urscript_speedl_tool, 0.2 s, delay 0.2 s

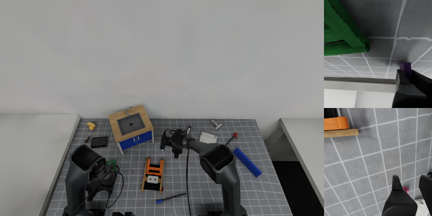R 92 897 436, 9 97 23, 19 -24 95, 34. L -382 940 235, -71 71 4, -6 -1 -100, 10. Camera 965, 0 78 63, 100 0 0

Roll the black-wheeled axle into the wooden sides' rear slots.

speedl(in_tool([0.000, 0.000, 0.000, 0.00, 0.00, 0.00]), a=5) # right
rq_move(165) # right
speedl(in_tool([-0.059, -0.011, -0.098, 0.07, 0.10, -0.08]), a=5) # left
rq_move(255) # left
